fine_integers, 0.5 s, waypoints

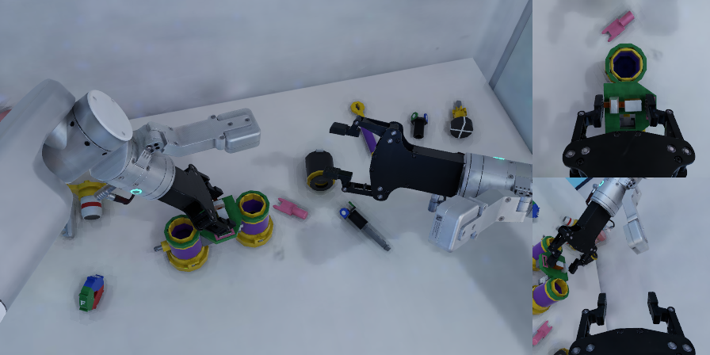R 549 -169 220, 50 86 -8, 47 -20 86, 49. L 580 -18 94, 8 -49 -87, -99 -17 0, 47. Camera 205 -3 744, 53 -12 -84, -21 -98 0
54946,-16875,22020,-11638,-19901,-21276,4903,58001,-1769,9363,21021,-17782,5591,4725

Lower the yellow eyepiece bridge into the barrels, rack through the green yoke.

52741,-15484,21929,-12341,-18532,-18484,5024,58607,847,12691,22425,-16290,6366,4804
